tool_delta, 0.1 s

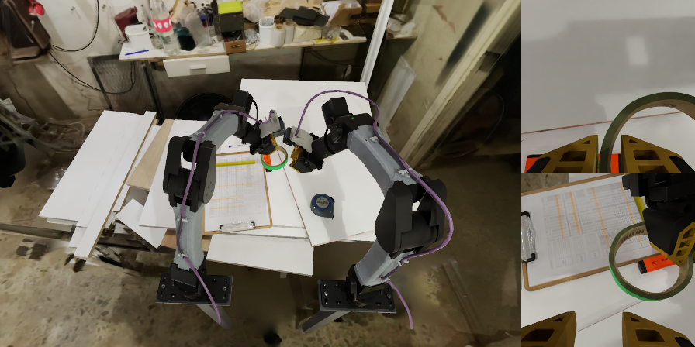R 100 659 488, -65 74 14, 18 -3 98, 25. L 48 717 590, 73 68 9, 11 1 -99, 11. Camera 849, 0 83 56, 100 0 0

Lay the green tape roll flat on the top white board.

R505506508502505500499 L500500500500500500489
